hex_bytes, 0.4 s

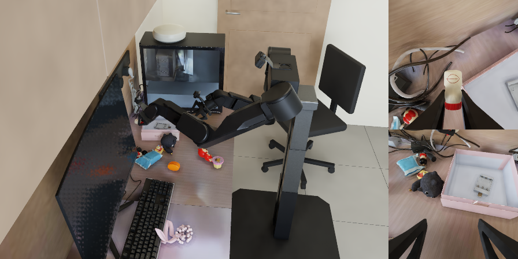R -8 1091 1720, -80 57 -16, -19 0 98, 69. L -269 1092 1658, -56 77 30, 52 5 85, 21. Camera 1217, 0 56 83, 100 0 0

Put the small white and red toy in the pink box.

8008008008008008004BD7B19648337288138EFFFF
